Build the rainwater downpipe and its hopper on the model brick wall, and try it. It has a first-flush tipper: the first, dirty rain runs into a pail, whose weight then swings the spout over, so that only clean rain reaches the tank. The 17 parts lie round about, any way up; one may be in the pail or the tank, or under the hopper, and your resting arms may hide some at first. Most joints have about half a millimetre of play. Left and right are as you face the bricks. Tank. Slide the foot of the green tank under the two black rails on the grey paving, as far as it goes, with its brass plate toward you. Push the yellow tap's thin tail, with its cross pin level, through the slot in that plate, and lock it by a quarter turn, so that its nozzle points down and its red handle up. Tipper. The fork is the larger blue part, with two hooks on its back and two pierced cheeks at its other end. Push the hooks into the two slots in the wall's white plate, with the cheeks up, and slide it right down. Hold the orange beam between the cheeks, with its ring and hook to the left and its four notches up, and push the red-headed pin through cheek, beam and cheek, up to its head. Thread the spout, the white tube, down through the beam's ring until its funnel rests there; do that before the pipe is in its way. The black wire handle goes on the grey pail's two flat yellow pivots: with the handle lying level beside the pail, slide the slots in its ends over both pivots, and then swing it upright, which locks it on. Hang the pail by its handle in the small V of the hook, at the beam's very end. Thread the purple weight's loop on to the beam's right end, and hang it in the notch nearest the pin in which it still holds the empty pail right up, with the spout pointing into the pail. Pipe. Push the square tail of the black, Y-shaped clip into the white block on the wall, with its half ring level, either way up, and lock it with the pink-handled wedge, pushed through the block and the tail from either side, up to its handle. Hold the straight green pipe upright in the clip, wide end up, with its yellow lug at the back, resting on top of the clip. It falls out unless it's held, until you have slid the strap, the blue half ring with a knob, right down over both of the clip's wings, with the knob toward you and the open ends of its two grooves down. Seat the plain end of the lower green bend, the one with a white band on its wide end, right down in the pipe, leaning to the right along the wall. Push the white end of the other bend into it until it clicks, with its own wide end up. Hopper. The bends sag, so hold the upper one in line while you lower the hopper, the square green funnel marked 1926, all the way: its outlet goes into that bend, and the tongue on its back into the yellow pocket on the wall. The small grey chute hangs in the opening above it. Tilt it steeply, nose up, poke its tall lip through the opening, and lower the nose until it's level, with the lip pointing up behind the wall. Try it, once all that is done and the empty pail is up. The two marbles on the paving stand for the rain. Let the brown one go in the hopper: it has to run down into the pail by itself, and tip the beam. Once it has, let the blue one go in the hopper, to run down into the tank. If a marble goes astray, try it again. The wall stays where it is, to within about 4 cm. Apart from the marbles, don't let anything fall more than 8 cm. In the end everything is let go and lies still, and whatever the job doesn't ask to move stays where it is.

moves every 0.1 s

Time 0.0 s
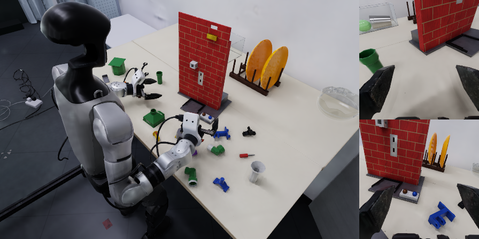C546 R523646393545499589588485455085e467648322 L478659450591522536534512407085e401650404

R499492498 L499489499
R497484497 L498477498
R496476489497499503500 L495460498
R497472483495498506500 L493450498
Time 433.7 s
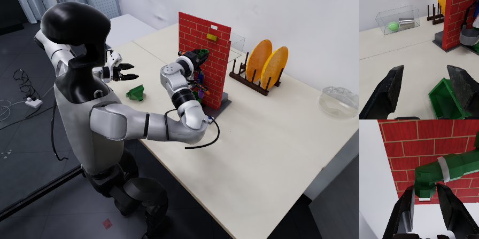C546 R522603428561500579421494561028e510610348 L454642457584527547544515412060e392596434

R501497501499500497490
R500498502499500498490
R499499502
R498499502
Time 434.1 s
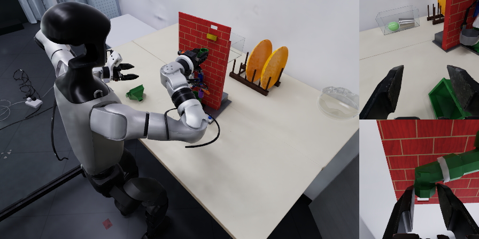C546 R522602428561500579421495561028e510609349 L454642457584527547544515412060e392596434

R501499500
R503499499
R503499499
R502499499e501494498
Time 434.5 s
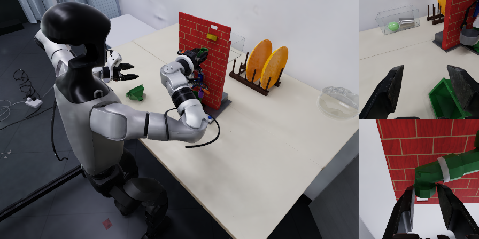C546 R522602429560500580420496560028e510609349 L454642457584527547544515412060e392596434

R502499499e501494499
R502499499
R502500499
R502499499
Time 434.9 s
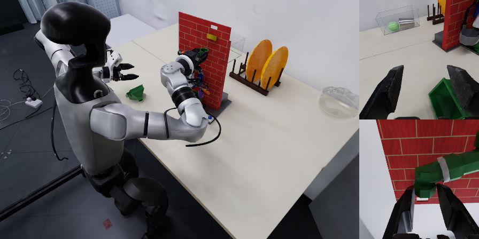C546 R522602429560500580420496560028e510608348 L454642457584527547544515412060e392596434

R502499499
hold
hold
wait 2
L507497495502506502500
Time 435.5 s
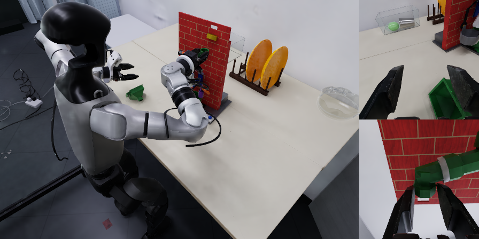C546 R522602428561500579421496561028e510608348 L455642457584527546544516411060e391595434

L514493491505512505500
L525488484509521509500
L531486479512527513500
L530486477513530518460
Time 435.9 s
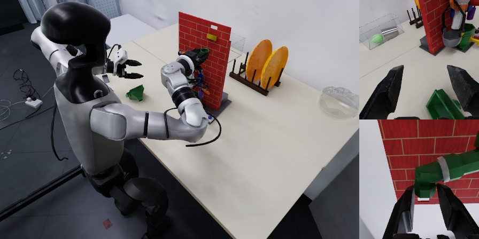C546 R522602428561500579421496561028e510608348 L462638453590530530522527406060e390593432

L526487478513530521460
L511491484512528526472
L498494489511525529492
L480500498508520533500
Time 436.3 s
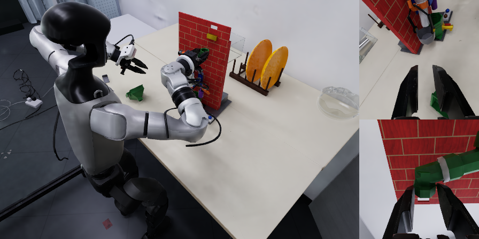C546 R522602428561500579421496561028e510608348 L467634444582558500472539412018e389592431

L469504504505516536500
L462513513503512538500
L461520516501510538500
L468530519502510537500
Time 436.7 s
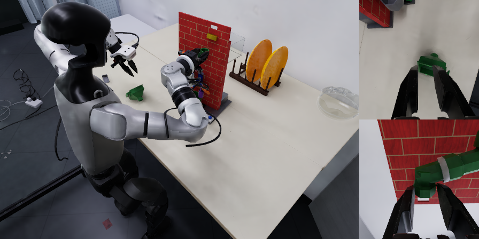C546 R522602428561500579421496561028e510608348 L455641446546588488442520421018e394591434

L474537522504511536500
L491538522509512533500
L504536523514512529500
L515525520515509520500e544516516
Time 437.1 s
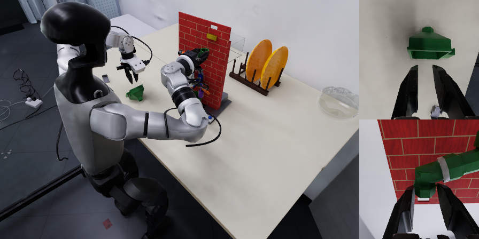C546 R522602428561500579421496561028e510608348 L453655451505600492424499434018e408593442

L516515518514505513500e534515509
L515501515510501503500
L512493511507500499500
L506493507503498498500
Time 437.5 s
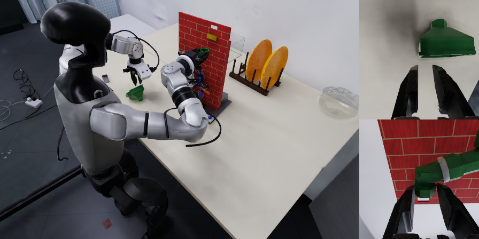C546 R522602428561500579421496561028e510608348 L455659454496600501422498437018e416597444

L505494504502499498500
L506494503502500497500
L506494503502500497500
L505496502
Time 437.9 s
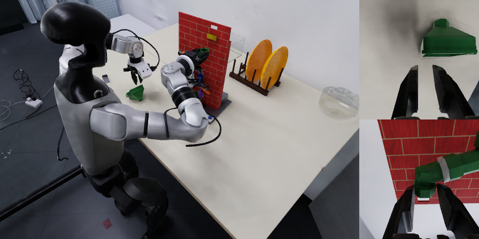C546 R522602428561500579421496561028e510608348 L456658454497600502423499437018e416597444

L503497502
L501499501
hold
hold
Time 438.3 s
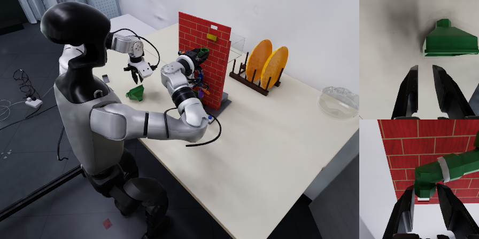C546 R522602428561500579421496561028e510608348 L456658455498600503423501436018e416597444

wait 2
L500506500
L500513501
L500518500
L500520500
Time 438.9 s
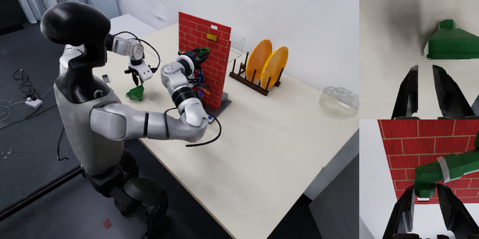C546 R522602428561500579421496561028e510608348 L457661455499600503423501436018e416598444

L500520500
L499520500
L499513500
L498506500
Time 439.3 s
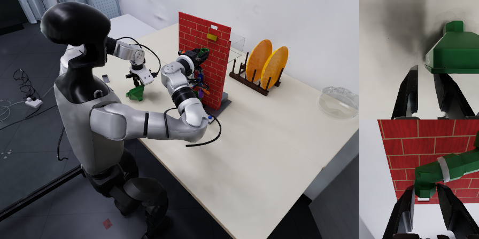C546 R522602428561500579421496561028e510608348 L457667455499600503423501436018e418601444

L499503500500500501482
L498503499500500502482
L498503500500500501495
L498503499
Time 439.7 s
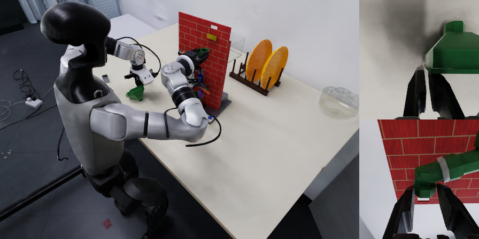C546 R522602428561500579421496561028e510608348 L457667455499600503423501436005e418601444

L499502499
L498502500
L498502500
L498502500
L498502500
L498502500
L498494500
L498486499
L499480499
L500479499
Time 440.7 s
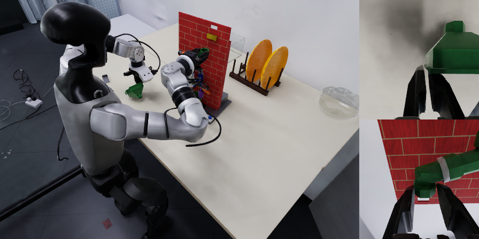C546 R522602428561500579421496561028e510608348 L457662455498600504423501436005e417599444

L500486499
L500492499
L501496499
L501497500
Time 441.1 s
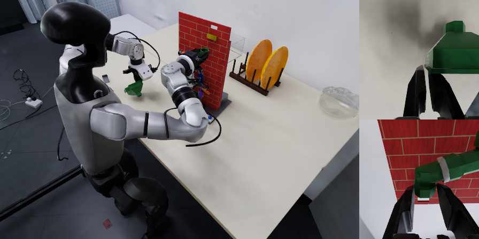C546 R522602428561500579421496561028e510608348 L456661455498600503423501436005e417598444

L502497500
L502497500
L501498500
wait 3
L503488500502504497496
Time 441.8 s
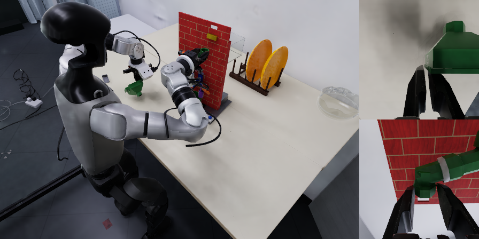C546 R522602428561500579421496561028e510608348 L457659455499600504423502436005e416597444

L507477500504508494496
L512460498508514489496
L516450496509519485496
L519442492512523483496
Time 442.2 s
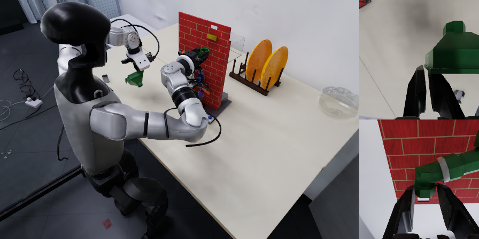C546 R522602428561500579421496561028e510608348 L461644455515598513416520450005e410592442

L521440489514525482496
L522439485518527482496
L522439482520528482496
L524441477521529481496
